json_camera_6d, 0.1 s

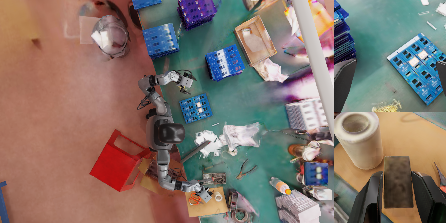R 264 553 1951, 56 56 61, -72 70 3, 28. L 149 -148 1778, 76 33 56, -39 92 0, 82. Camera 2019, -4 -1 -100
{"right": {"position": [0.264, 0.553, 1.951], "rotation": [0.407, 0.451, -0.794, -0.718, 0.696, 0.027], "gripper": 0.028}, "left": {"position": [0.149, -0.148, 1.778], "rotation": [0.516, 0.217, -0.829, -0.391, 0.920, -0.002], "gripper": 0.082}}

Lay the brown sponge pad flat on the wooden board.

{"right": {"position": [0.265, 0.554, 1.969], "rotation": [0.412, 0.438, -0.799, -0.712, 0.702, 0.018], "gripper": 0.000}, "left": {"position": [0.149, -0.148, 1.778], "rotation": [0.516, 0.218, -0.829, -0.392, 0.920, -0.002], "gripper": 0.082}}
